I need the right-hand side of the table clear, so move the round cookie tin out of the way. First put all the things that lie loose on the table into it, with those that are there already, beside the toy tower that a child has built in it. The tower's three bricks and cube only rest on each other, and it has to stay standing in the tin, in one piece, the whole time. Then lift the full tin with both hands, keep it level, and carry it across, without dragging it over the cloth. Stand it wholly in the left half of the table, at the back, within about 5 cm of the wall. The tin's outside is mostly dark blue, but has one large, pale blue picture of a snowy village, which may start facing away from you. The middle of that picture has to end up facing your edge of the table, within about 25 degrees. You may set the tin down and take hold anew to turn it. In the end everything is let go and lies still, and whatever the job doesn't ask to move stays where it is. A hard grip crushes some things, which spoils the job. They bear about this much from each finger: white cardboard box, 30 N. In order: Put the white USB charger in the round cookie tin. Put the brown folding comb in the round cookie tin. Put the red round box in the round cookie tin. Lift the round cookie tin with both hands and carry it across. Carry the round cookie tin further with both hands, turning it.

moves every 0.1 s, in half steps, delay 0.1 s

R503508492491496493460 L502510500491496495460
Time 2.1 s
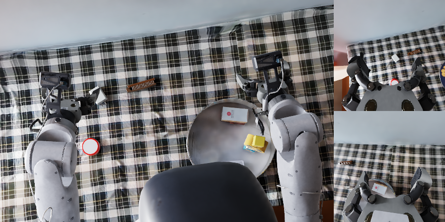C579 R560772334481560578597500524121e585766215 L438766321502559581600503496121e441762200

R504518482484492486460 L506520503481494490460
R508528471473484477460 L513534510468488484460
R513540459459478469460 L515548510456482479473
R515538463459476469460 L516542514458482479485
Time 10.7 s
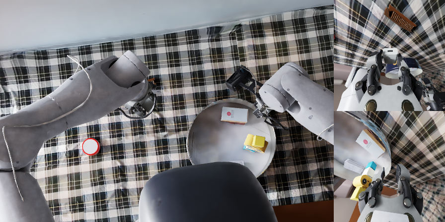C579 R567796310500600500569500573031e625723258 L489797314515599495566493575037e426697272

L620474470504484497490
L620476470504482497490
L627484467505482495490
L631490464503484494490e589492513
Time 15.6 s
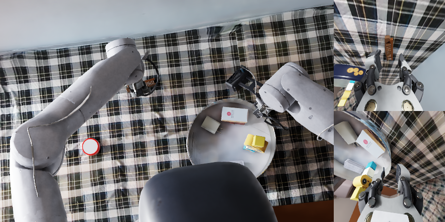C579 R567796310500600500569500573031e625723258 L477813332508600502473500596045e433713271

L506526499
L504520498
L500512500
L500504500
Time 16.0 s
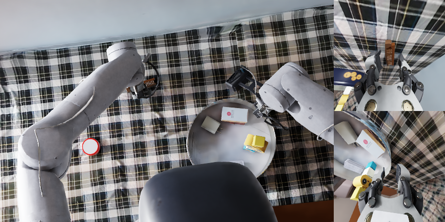C579 R567796310500600500569500573031e625723258 L477817332509600502472500596045e435717271

L500500500
hold
hold
L502500500500502500460
L502500500500502500460
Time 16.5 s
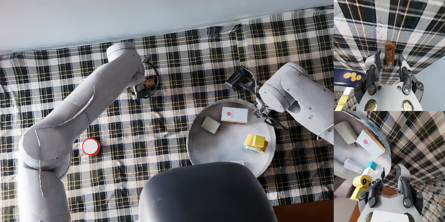C579 R567796310500600500569500573031e625723258 L477817332509600502473501596032e435717270

L502500500500500500468
L500500500500500500479
L500500500500500500480
L500500500500500500480
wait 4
L502480498
L502458498
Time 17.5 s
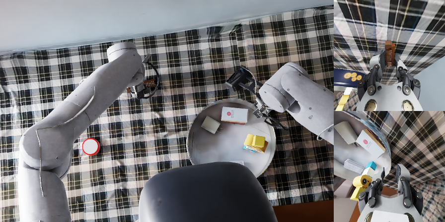C579 R567796310500600500569500573031e625723258 L478816332508600501473501596021e434716271

L527434479502504500490
L551420458504508500490
L583428431504512498490
L588442422506514499490e485502494
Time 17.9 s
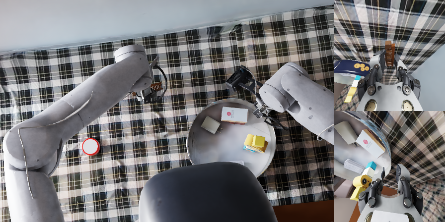C579 R567796310500600500569500573031e625723258 L487802324507600504477498597021e429711271

L595454411504516498490e498512496
L600458409502514496490
L600460409502516498490
L600458409504516500490
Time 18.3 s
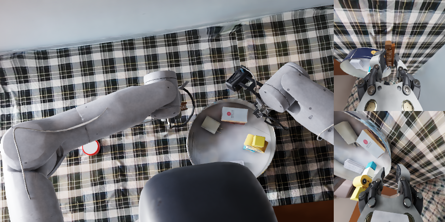C579 R567796310500600500569500573031e625723258 L506794306508600505486496599021e432711271

L601470414504514500490
L605484412504516498490
L578542441504512498490
L552592468
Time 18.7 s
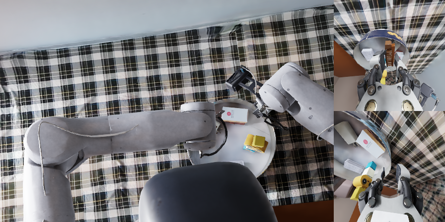C579 R567796310500600500569500573031e625723258 L526792291510599509496492600021e442713273

L518600488e541534491
L505582491e527524491
L496560500
L498546498
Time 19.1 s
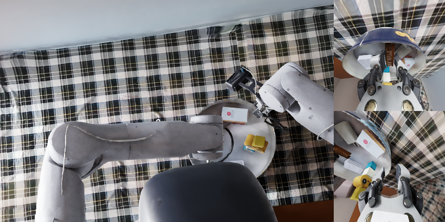C579 R567796310500600500569500573031e625723258 L528810289509599508496492600021e449719272

L500532498
L498526498
L500514498
L500504498
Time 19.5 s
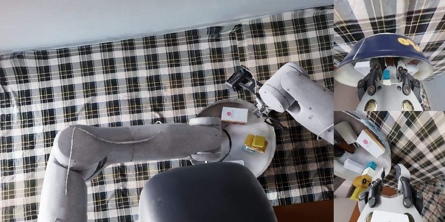C579 R567796310500600500569500573031e625723258 L528815289508599508496492600021e450722270

hold
hold
L500500500500500500514
L500500500500500500508
L500500498500500500506
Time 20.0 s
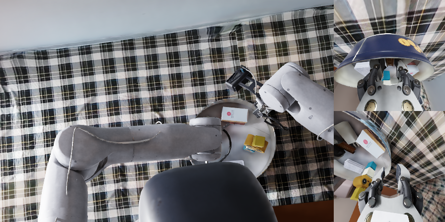C579 R567796310500600500569500573031e625723258 L528815289508599508496492600029e450722270

L500500498
hold
hold
L500482500
L500462500
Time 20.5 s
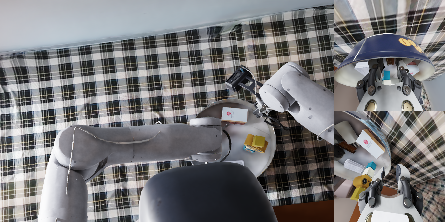C579 R567796310500600500569500573031e625723258 L528813289508599508496492600029e448720271

L481430504500500500500
L463410504500500502500
L423428505500502504500
L393454499498504504500
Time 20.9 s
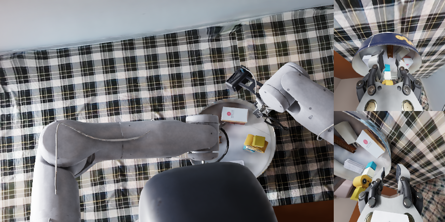C579 R567796310500600500569500573031e625723258 L520799288507599507497493600029e440715272

L371484498497502506500
L371500496498504504500
L370508494497504506500
L368508494497502506500
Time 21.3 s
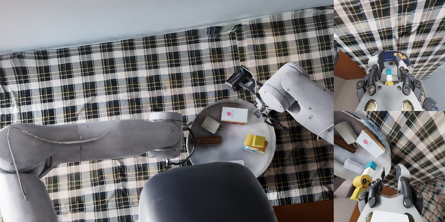C579 R567796310500600500569500573031e625723258 L494798287504600505500495600029e420708267

L372506495497502506500
L370506494497502506500e417462450
L372506495497502506500e424462444
L368506496497502506500
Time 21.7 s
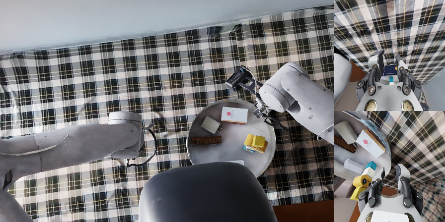C579 R567796310500600500569500573031e625723258 L468800286500600502504498600029e403703257

L376508495497502506500
L384506494497502506500
L414504496
L440502499
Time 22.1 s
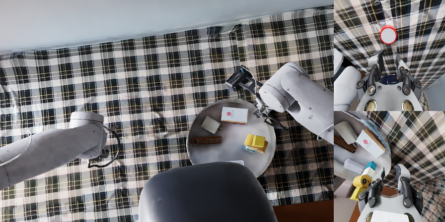C579 R567796310500600500569500573031e625723258 L446801285497600500506500600029e392698246

L472500501
L488500501
hold
hold
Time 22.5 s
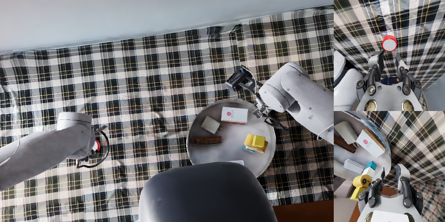C579 R567796310500600500569500573031e625723258 L443802285497600500506500600029e390698243

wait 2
L500508500498500500540
L500518500498500500540
L500532498500502500537
L500542496500500500518
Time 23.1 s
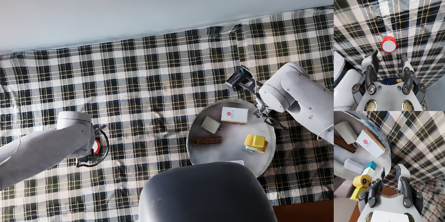C579 R567796310500600500569500573031e625723258 L442805285497600501506499600071e391699244

L500542496498500502507
L500538496
L502532498
L500528496
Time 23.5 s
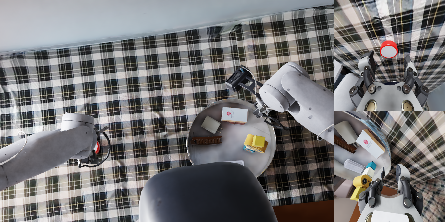C579 R567796310500600500569500573031e625723258 L442812285497600500506500600078e393702246

L502522498
L502520496
L502516498
L500514496
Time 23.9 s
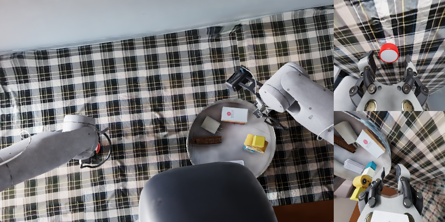C579 R567796310500600500569500573031e625723258 L442815285497600500506500600078e394704247

L500508498
L502504498
hold
hold
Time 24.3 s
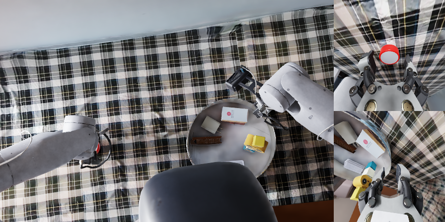C579 R567796310500600500569500573031e625723258 L442816285497600500506500600078e394704247

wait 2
L502502498500500498460
L500502500500500498460
L498500500500498500460
L498500500500498500460
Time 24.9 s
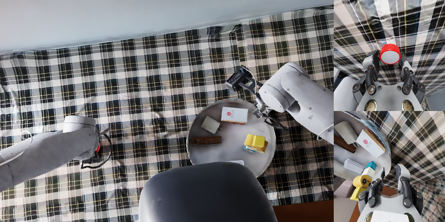C579 R567796310500600500569500573031e625723258 L442816285497600500506500600056e394704247

L500500500500500500460
L500500500500500500460
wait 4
L502480500
L502462500
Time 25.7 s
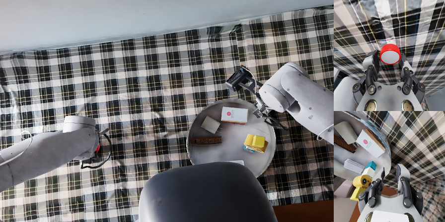C579 R567796310500600500569500573031e625723258 L442816284497600499506501600056e394704247

L538440501502508500490
L571432497502516500490
L609444495502524496490
L622460495502528498490
